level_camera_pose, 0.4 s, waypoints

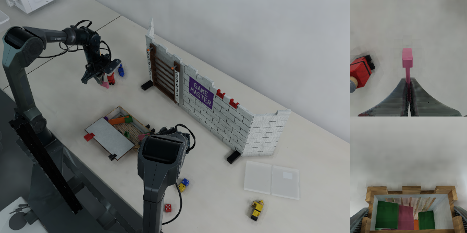R -105 979 624, -51 73 46, -67 0 -74, 84. L -314 939 905, -1 100 0, -46 0 -89, 3. Camera 1010, -1 79 61, 100 1 0
R474745406449573546433500426084 L421735476499600500454500411003

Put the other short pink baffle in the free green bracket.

R474745406450574545433499426043 L444731451501600502406501465000
